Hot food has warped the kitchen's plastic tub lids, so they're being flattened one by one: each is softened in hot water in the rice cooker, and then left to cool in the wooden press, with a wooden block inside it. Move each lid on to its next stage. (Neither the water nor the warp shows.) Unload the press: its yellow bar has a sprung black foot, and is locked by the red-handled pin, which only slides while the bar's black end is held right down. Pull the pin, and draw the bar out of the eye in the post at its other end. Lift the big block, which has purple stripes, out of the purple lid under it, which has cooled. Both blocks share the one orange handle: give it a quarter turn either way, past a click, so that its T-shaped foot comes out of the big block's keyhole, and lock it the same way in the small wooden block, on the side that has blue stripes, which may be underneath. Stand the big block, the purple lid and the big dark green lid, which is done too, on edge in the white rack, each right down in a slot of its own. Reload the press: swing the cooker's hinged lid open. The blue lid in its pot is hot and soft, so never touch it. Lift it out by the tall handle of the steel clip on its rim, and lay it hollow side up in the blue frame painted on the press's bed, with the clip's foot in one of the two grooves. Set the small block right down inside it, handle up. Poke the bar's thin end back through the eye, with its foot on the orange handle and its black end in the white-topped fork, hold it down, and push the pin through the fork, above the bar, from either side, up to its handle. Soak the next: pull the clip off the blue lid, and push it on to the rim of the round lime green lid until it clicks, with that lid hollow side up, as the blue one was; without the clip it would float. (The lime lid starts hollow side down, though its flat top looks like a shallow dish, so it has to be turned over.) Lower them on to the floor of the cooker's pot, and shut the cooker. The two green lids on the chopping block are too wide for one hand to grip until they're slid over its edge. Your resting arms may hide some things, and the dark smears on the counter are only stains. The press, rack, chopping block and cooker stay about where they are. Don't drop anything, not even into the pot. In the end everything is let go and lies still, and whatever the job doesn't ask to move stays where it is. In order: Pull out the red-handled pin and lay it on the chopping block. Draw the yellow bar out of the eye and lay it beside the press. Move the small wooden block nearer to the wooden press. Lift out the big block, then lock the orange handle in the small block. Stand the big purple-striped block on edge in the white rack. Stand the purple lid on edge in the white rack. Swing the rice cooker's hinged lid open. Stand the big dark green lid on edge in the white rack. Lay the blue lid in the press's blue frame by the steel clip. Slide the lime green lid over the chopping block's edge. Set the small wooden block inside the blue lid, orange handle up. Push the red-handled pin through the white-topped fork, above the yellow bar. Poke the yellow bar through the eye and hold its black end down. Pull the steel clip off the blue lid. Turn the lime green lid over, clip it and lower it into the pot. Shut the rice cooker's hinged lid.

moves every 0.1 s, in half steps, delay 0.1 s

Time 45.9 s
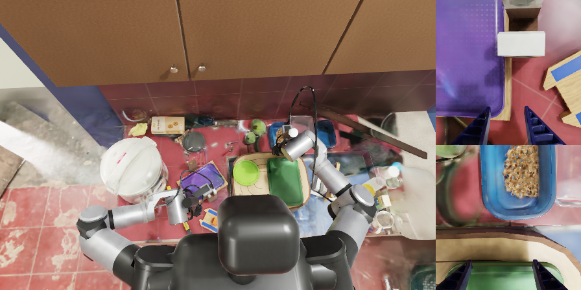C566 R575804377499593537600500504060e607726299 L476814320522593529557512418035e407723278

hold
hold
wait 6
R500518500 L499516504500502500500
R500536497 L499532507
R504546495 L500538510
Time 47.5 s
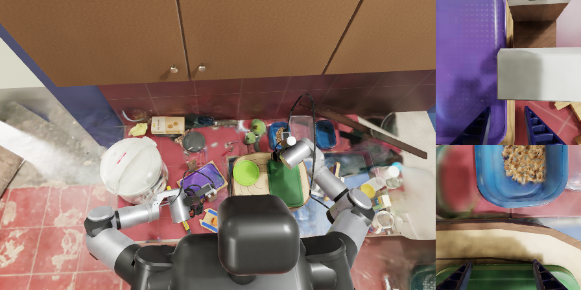C566 R575813372499593537600500503060e607730295 L477823323523593529555512418028e410727278

R502498461 L500500500500500500479
R502498461 L498502496
R501468483 L498476496
R502440504 L497450498
R491420511504500505480 L499412507
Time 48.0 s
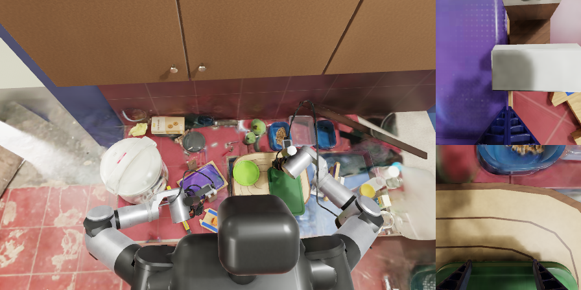C566 R576808364499593536600500504060e614729290 L477818322523593528555511417002e409724279

R483418502504502511480 L501392506
R471412482501504521489 L504384508
R461408465499506530500e535484469 L505386506e482452506
R459406458500508533500e535488461 L519398515498494493498e493466512
R458408457500508533500 L532412520493486487498
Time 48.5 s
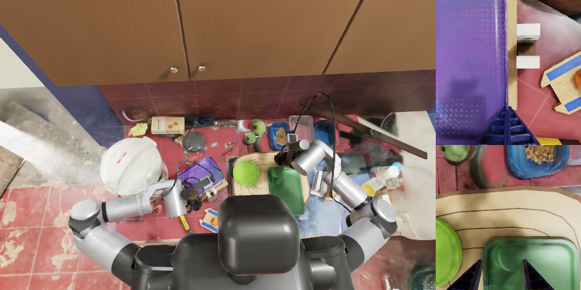C566 R569789359484592536598518499041e620724287 L478794322523594527556509418002e405714282

R459412458500506533500 L542424530491480483498
R458414457500506533500 L549432531489476479498
R454428462498508532500 L554434532487474477498
R448442462498508532500 L553434533487476477498
R444464464497508533500 L554442529489476479498
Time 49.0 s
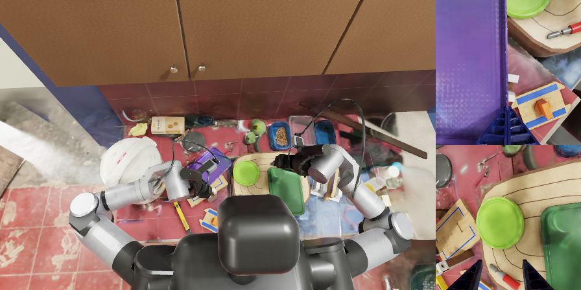C566 R555768346457583536587549491041e627722277 L492775328537591520572486432002e409710288

R443478466497508533500 L553450523488476480498
R463488479497504520500 L536470513491486488498
R459494478497504520500 L538478509493486487498
R444494474497508530500 L554480502488480480498
R459498478497506520500 L542482502491486485498
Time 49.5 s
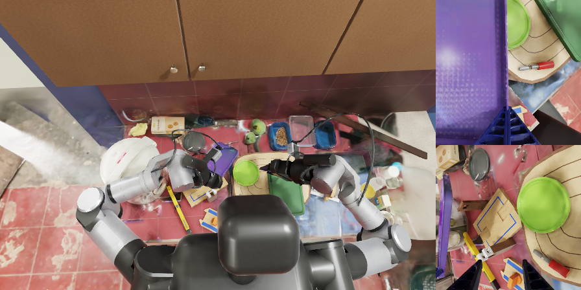C566 R543765340441572536573567485041e626726271 L503767331546587519579469447002e413711293

R488498493 L542494495491486488498
L560498491488480483498e526540505
L549500490491486485498e522536502
L545506487493486487498
L554508486491484485498
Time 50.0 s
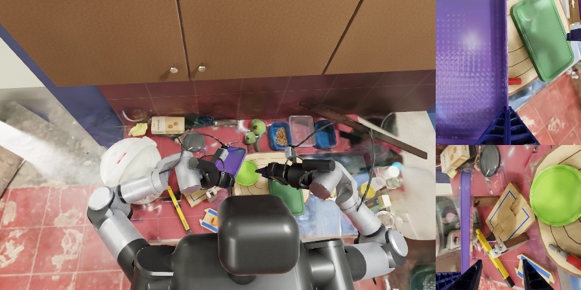C566 R540765338438569536569570483041e625730267 L515766330555581519581454462002e418718294

L556508477489488484498
L527504491496492492498
L522504492496494495498
L526504492495494494498
L527504491493494492498
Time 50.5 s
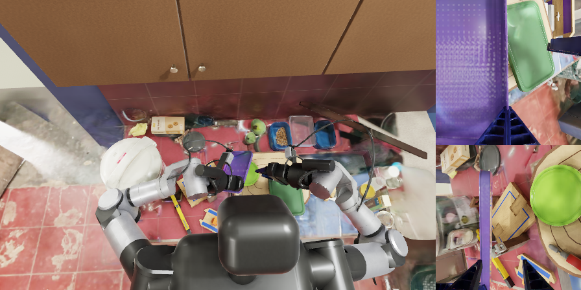C566 R540765338438569536569570483041e625730267 L525768326561577519579445473002e422725294

L519504495496494495498
L516504495498494496498
L515502494498496496498
L514502495498496496498
L514502495498496496498
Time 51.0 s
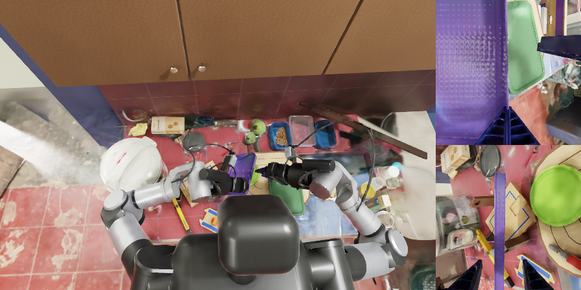C566 R540765338438569536569570483041e625730267 L530769325563575520577440479002e425728293

L514502495498498496498
L511500496
hold
hold
hold
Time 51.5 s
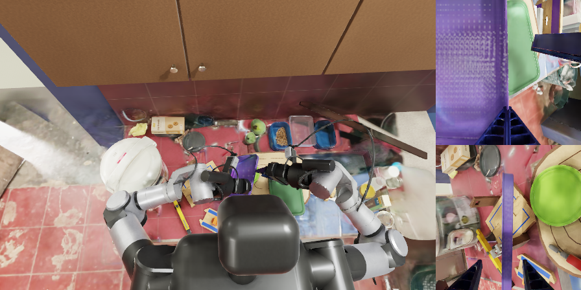C566 R540765338438569536569570483041e625730268 L532769324565574520576438481002e426730293

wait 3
R489518507
R477534513499502502500
R470542512
R472538514
R477528510
R484520508
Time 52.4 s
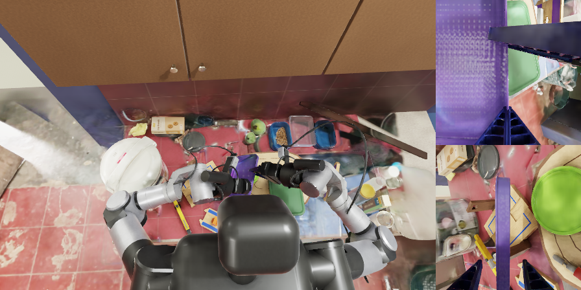C566 R534772342438569537568571482041e620734270 L532769324564574520576438481002e426730293

R492510504499500502460
R497504500499500502460
R500502497498500499475
R498502499500500500490
R498502499500500500490
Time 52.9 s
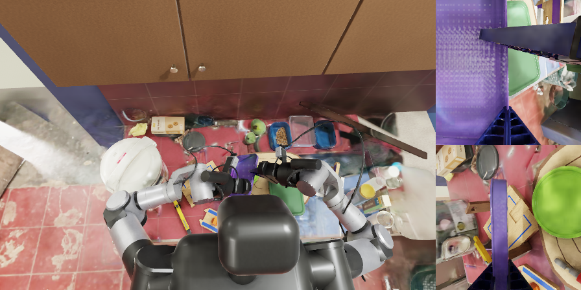C566 R533774343438569537568571482012e619736271 L532769324564574520576439480002e426730293

R498502499499500502490
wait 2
L500500500498498499520
L500500500498498499520
L500500500500500500515
hold
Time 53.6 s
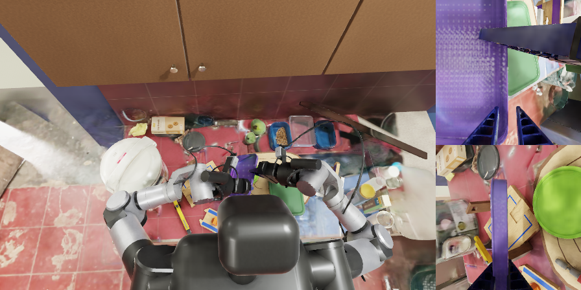C566 R533774343438569537568571482012e619736271 L532769324564574520576438481021e426729293

hold
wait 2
L479478494
L461458488
R530500501499500494490 L445468490501498498500
R560500501497500488490 L439486488
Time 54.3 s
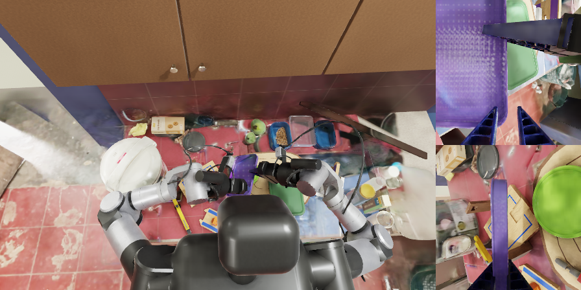C566 R534774342438569536568571482012e619735271 L527764322565574520576438481021e421726291

R578498507498502486490 L434496487498498496500
R575496508497502488490 L433498486498498496500
R574498506497504488490 L428504485498496496500
R574498506497502488490 L428504485498496496500
R548498504499502492490 L453504492
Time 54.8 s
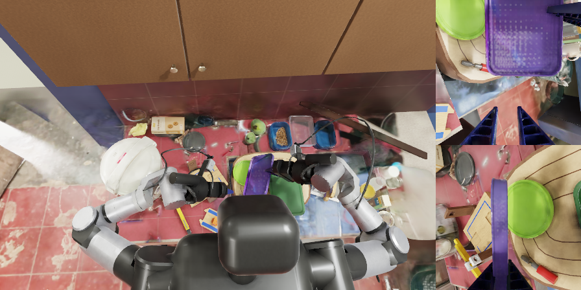C566 R551773343446577535575562479012e626727269 L510763318567572519574435482021e406720278

R549498505499502492490 L453502492500498497500
R562498502497500490490 L441500485499500494500
R575498508497502488490 L425506485498496496500e461462427
R548498507499502492490 L452504493e478480453
R548496504499502492490 L452506493497496498500
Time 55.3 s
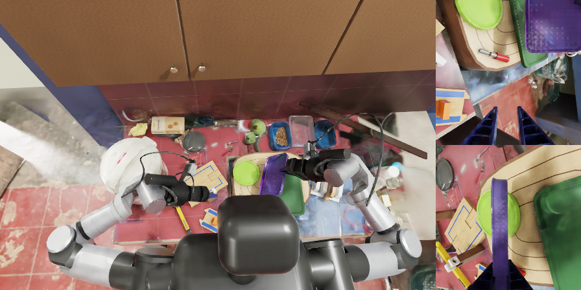C566 R566773344453582533580555477012e630721267 L496764315569569519572432484021e396711262

R562498502496502489490 L437504489
R574498506497502488490 L423508488497496498500
R548498504499502492490 L451504492
R548496504499502492490 L449506494
R562496502497500488490 L437504489500498497500
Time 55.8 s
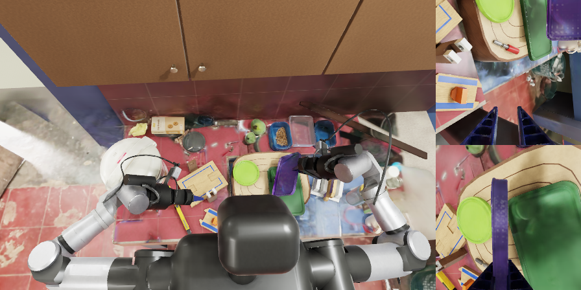C566 R579773344459586532584549476012e633716266 L483764312572567519570430485021e392703252

R575496505497502488490 L423508488498496496500
R548498504498502493490 L448508492
R549498505499502492490 L449508494497494500500
R563496503497502488490 L437506489
R575496505497502488490 L424510487498496499500
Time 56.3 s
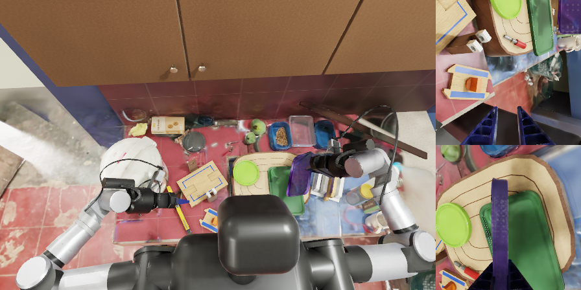C566 R595773345469590530588539474012e635711266 L467765309573565519568428486021e391699241

R575496505497502488490 L426508491501494498500
R576496503497502488490 L426508494503492500500
R575494505497502488490 L428508492503492500500
R574494506497502488490 L429508493503490502478
R575494508497502488490 L430510496505490504478
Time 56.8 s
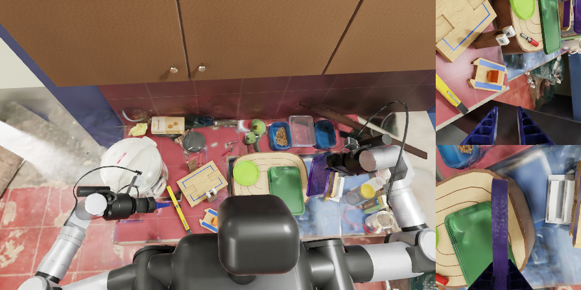C566 R612772345478594527591530473012e636707266 L451766306573564524568428487015e393700231

R575496505495502486490 L432510496506492502490
R575498505497502485490 L433510498506490502500
R576500506497502485490 L433510501506488505500
R573502504495502486490 L436510501508488506500
R568516507495502484490 L436512501509488507500
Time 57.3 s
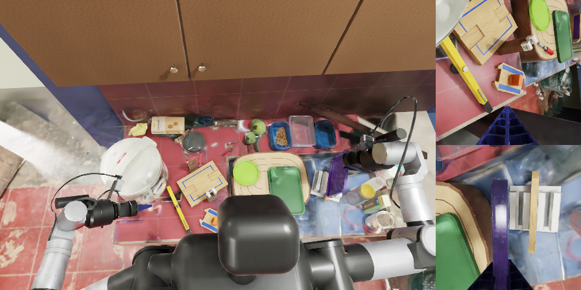C566 R631772346489596524594518471012e636703269 L435768306569564534571430488000e396703224

R567530509496502479490 L435514502509486507500
R558534507495502481490 L439512503509486507500
R541544506495502486490 L435514505513484510500
R525554507499502489490 L429516510519482512500
R516544502498500493490 L443514509513486510500
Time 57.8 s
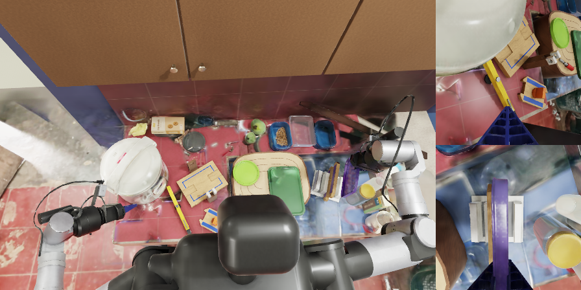C566 R645781348504598520595502469012e634706274 L419772308559564549577437489000e399707217

R506544502 L444514510513484510500
R502554504 L433516514519480515500
R497548500 L445514508514484511500
R499544502 L449512511513484510500
R501546506 L443512514516484512500
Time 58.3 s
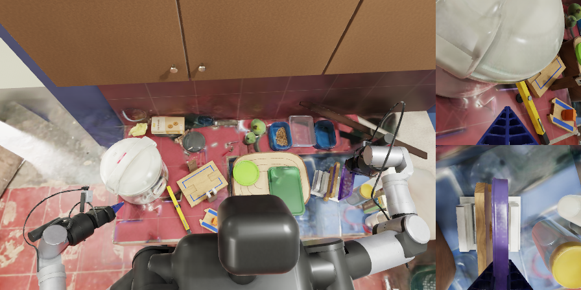C566 R646794348506598520595500469012e632712275 L405775310545561565584446492000e403713212

R500546500 L447514509514484511500
R502522501 L468506505508490506500
R502504501 L475506506506492505500
R502498504 L471506508508492506500
R502498504 L471508505506492505500
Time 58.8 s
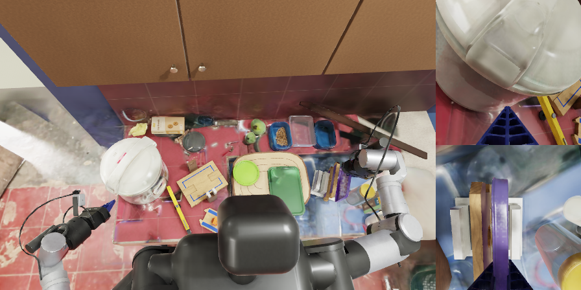C566 R646801348506598519595500469012e630716276 L396777313534557575588453496000e407718210

R502498504 L476504504506494505500
L479504504505494504500
L482504504505494504500
L483502502505496504500
L483504502503496502500
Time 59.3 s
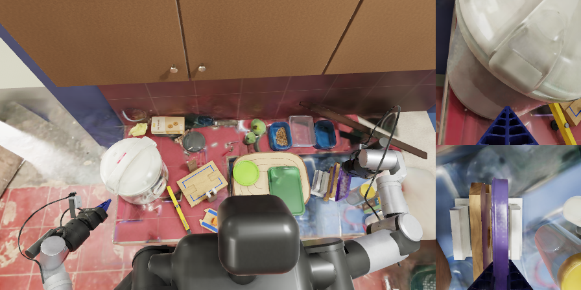C566 R646801348506598519595500469012e630716277 L391778314528554579590456498000e409721210

L483504502503494502500
L489502501e512518501
L494500501e509516502
L498498503
hold
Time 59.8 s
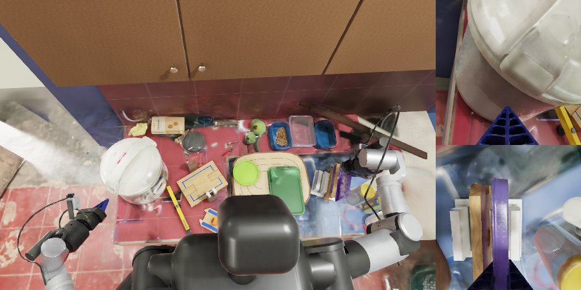C566 R646801348506598520595500469012e630716277 L389779314525553581590457499000e410724210

hold
hold
R500508500 L504504511
R501514498 L510508526
R501518498 L514508534
R501518498 L516508535
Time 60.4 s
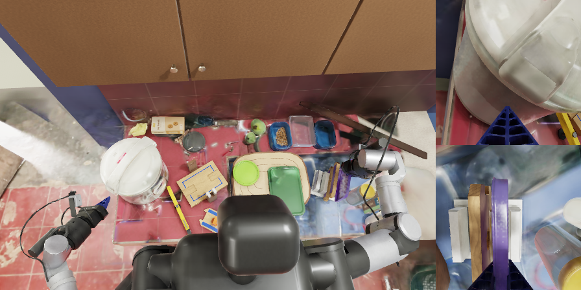C566 R646803348506598520595500469012e629717277 L390780317525553581590457500000e410725212

R500520500 L510494520
R500520500 L504478508
R500532500 L497472500
R500544500 L499468502
R500540497 L510454520506498502500
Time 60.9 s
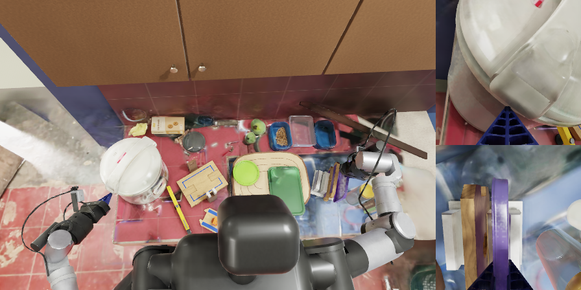C566 R646809349506598520595500469012e627719278 L391778320525553581590457500000e409724213

R501532498 L522440537509496502500
R500516500 L521454532509500502500
R498510499 L517452523513498503500
R500508500 L514440524520492500500
R500510500 L519428528522492502500
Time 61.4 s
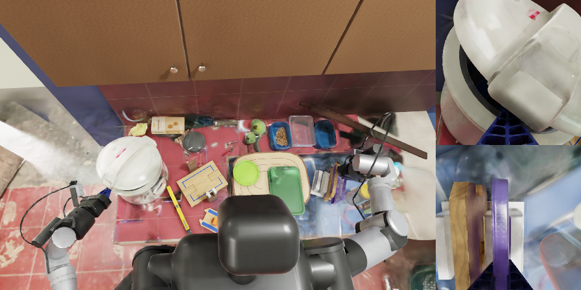C566 R646815348506598520595500469012e625722280 L394767326521547586591458500000e409722210

R500506500500502500516 L519430528522494502500
R500502500500502500516 L519428528522494504500e519516489
R498500499500500500512 L519428525522494504500
L515448519516498502500
R494458488502500501500 L521440532515500504500
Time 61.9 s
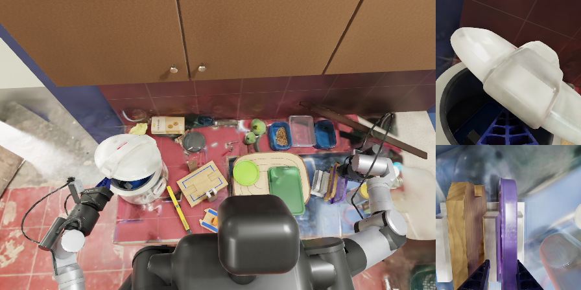C566 R646816349506598520595500469026e625722279 L398750332515531594592460499000e413724207

R490418477504502501500 L530416549519498508500
R480432474510502503508 L538416555518504509500
R465470470515504507508 L538438549511508509500
R463486463517506508505 L533446549507508508500
R476488479512502504500 L524464528504506505500
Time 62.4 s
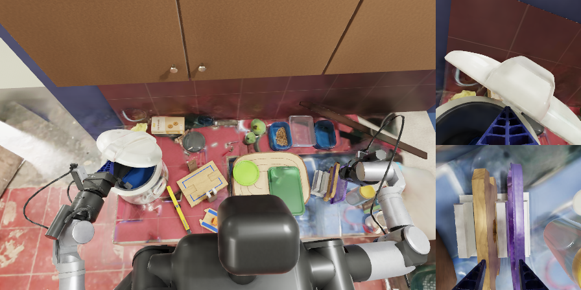C566 R642804343505596528593506465034e633716265 L405734343515521597594466493000e408721212

R473492476514504505500 L524468531502506507500
R465492473519508508500 L528464545501508508500
R459494461519508508500 L538454555500512510500
R471494475514504505500 L524472534501506506500
R470494474514504505500e491510440 L523478536499508507500
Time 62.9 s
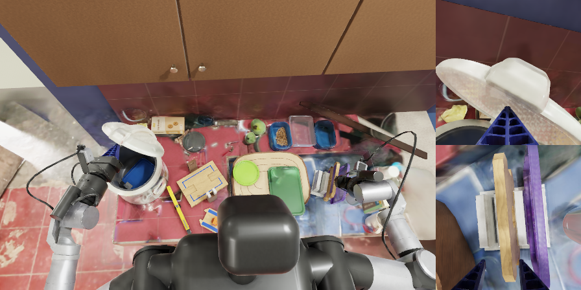C566 R634802337501591542591516461034e635714248 L411725354519522596595472487000e399712222

R463490469521510509500e480518418 L533478549493514509500
R457494461520510510500 L534470554493514512500
R455490460524510508500 L532478553491514511500
R448488457530512511500 L534484554489516511500
R460494464520508510500 L522486540491512508500
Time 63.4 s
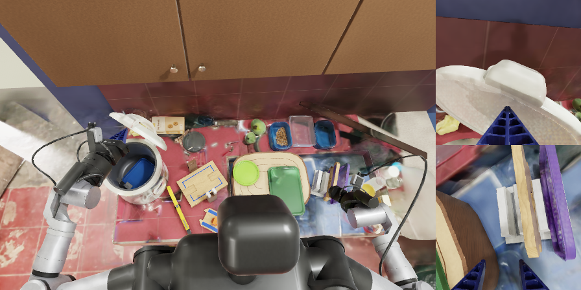C566 R624800329499580559586531459034e628718229 L419720366528530591595479478000e392702236

R461492465520508510500 L517490536491510508500
R454488462527512514500 L522496540489512511500
R464498465515510509500 L514494528493508509500
R467502467514508511500 L508498522495506506500
R456496466525512517500 L513502523492508507500
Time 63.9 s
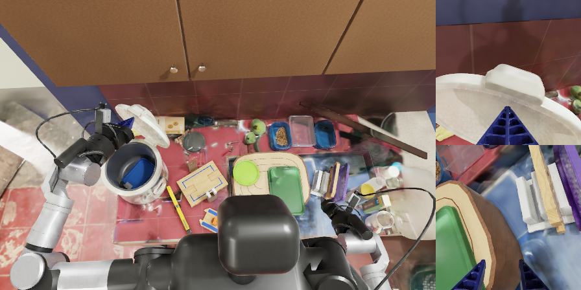C566 R613798321498565576579548461034e615720210 L425719375534540585594484470000e391691251

R451508452524514524500 L515496527491510508500
R455510457523514526500 L513496525491510508500
R467516461516510522500 L496518495487504507540
R470518467511508521500 L481540465481498508540
R478514473511506519500 L476550453477496510529
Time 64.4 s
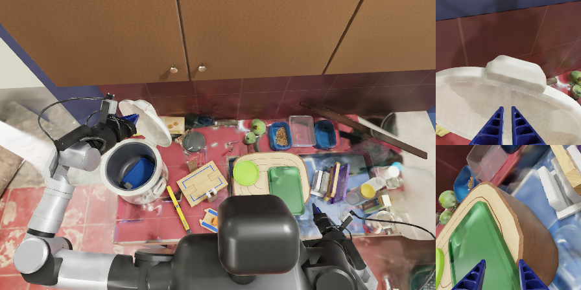C566 R603799313495549587564569465034e613715204 L426721377536550579593487466020e392688258

R477516477511506521500 L478550453477498510510
R478516480511506521500 L480550451477498510500
R479518481510504520500 L480550451477498510500
R481516482511504521500 L480550451477498510500
R481516482511506521500 L477552452477498510500
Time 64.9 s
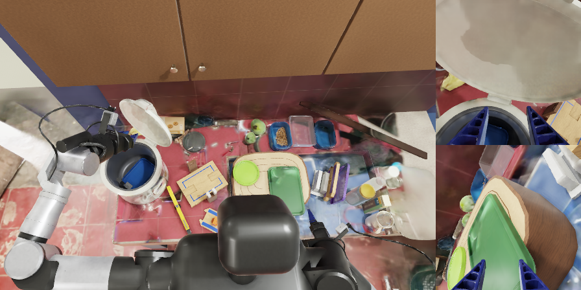C566 R597802308492537593547583471034e617716210 L420734365529568567595489471039e392681254

R481518482508506522500 L478548453477498510500
R481518482510506523500 L480548451477498510500
R482516484511506521500 L478552450476498512500
R481518482511504521500 L477552452477498510500
R481516485511504521500 L478546453478498508500
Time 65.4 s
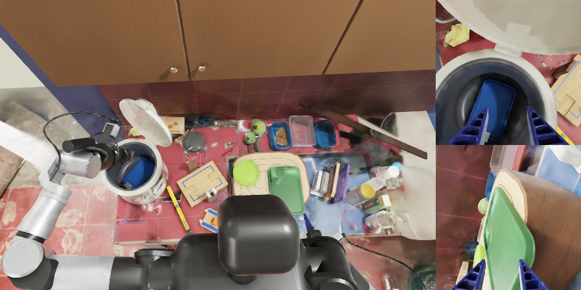C566 R592805304491525596527594479034e615725213 L414746352521583552596492474039e393677254

R482518484511506521500 L477548452477498510500
R482516484511506521500 L478548453479498511500
R481526488511506519500 L482548455478498508500
R481532495511508519500 L481548452478498508500
R482532497511508519500 L482542458481498508500
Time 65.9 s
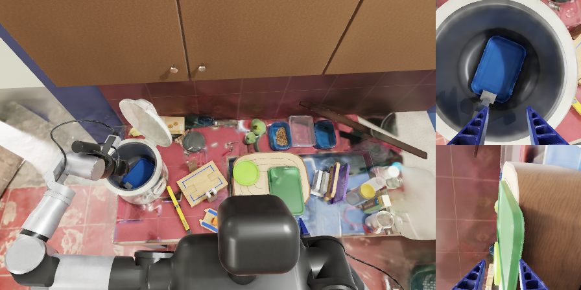C566 R588809301492512599507599489034e608736217 L408759340512593535597496477039e392680255

R490522497507504511500 L490526474488500506500
R497512498 L492522481489498504500
L489522479489498504500
L490522477489498504500
L491518483492500504500
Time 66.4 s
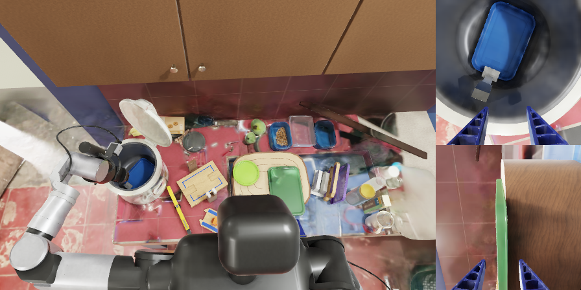C566 R586813301494507600500600493034e601743220 L405766333506597523598498479039e392684256

L493514487493500502500
L493512489495498504500
L495510491496498502500
L497510490494500501500
Re489500491 L496510489
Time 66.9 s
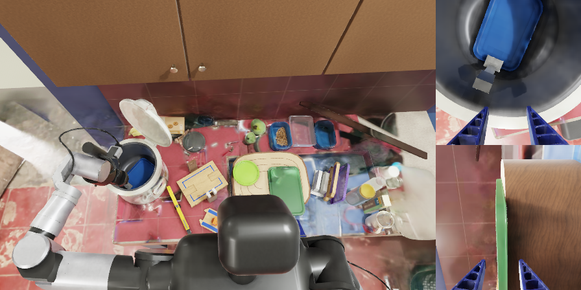C566 R586813301494507600500600493034e601743220 L403770329504598517598500480039e392686257

Re489500491 L495510491496500502500
R508500499 L496506492
R506500499
R506500499
R506500499
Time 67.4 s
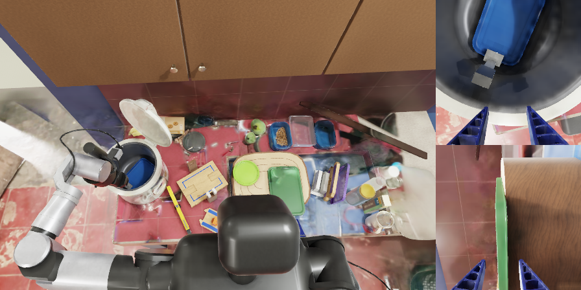C566 R585813301494507600500600493034e600743220 L403771328503599516598500480039e392688258

R504500501
R504500501
R506500499
R506500499
R504500501
R504500501
R504500501
R504500501
R504500501
R504500501
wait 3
R500500513507500501500 L491508508499516502495
R501500528516500499500 L483516515499532502495
R495500539511500499500 L480520520497536500500
R496502538 L480518520497536500500
R498498526 L482522519497532500500
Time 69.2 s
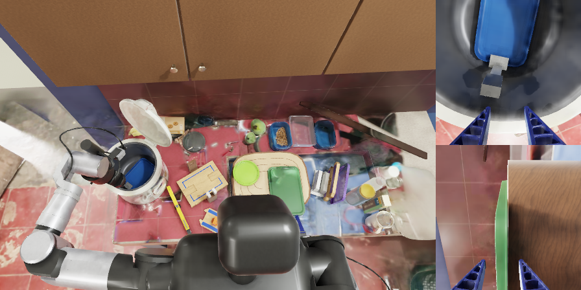C566 R585813307495501600500600499034e597747225 L399775331506599513589501454035e393694261

R498496519 L482526516497528500500
R500498510502500501466 L490538513497518500500
R501496506502500501466 L497548510499508502500
R499498502502500501481e491502493 L504554508
R500498500500500500490e489502491 L504554508
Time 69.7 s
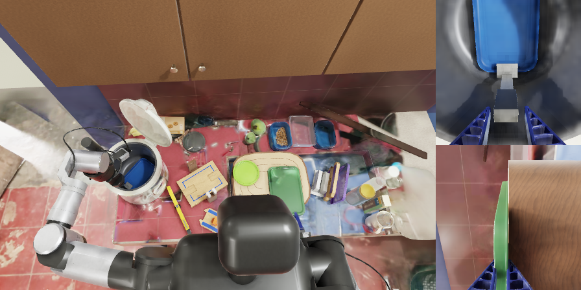C566 R585813309494500600500600500011e598747225 L397784334506599510581501442035e394702265

R504478498498502499490 L504544505
R503452500500502497490 L505532504
R506442505501504488490 L502516501500500500465
R511446509498506480490 L500506500498500499465
R517448513496508472490 L499480502500500500479
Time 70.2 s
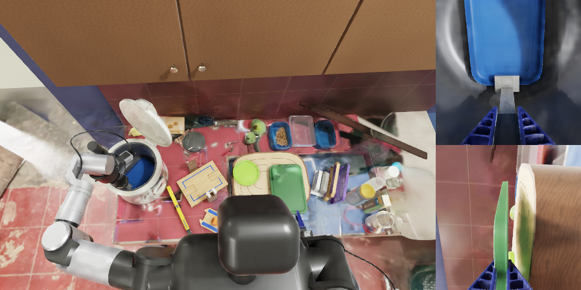C566 R586805310496502600508600498011e600741217 L397792335507599510581501442022e396706267

R522450514497510468490 L500458500500500500478
R519456512496508472490 L499434504501500498478
R515464509497508478490 L500426503
R514466511497508478490 L499422507
R509478507498504486490 L501452506
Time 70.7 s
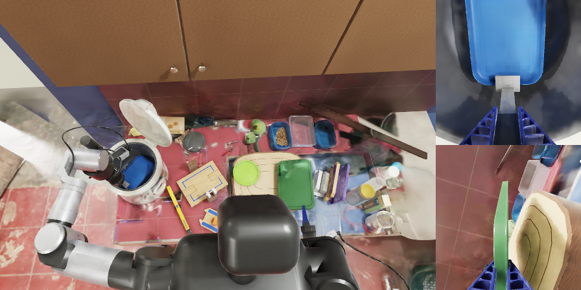C566 R591796313504506600534594493011e600733207 L397779334508599510582499442022e394701266

R509478507500504487490 L501452506
R512476507498506480490 L502436501
R514468508499508479490 L499420507
R511476506498504486490 L501446506
R509478507498504486490 L502448504
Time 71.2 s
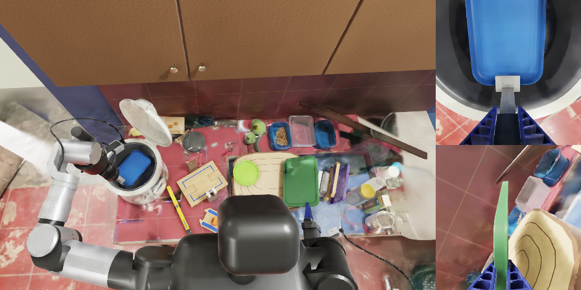C566 R594790315510508599548587489011e596730202 L397765335507599510582500442022e394694266

R513474510499506479490 L502434501
R514468511497508478490 L501420506
R511478506498504486490 L502452504
R512478507499504484490 L528472496502506501490e499472494
R517478511496506472490 L555478487500510500490e497468490
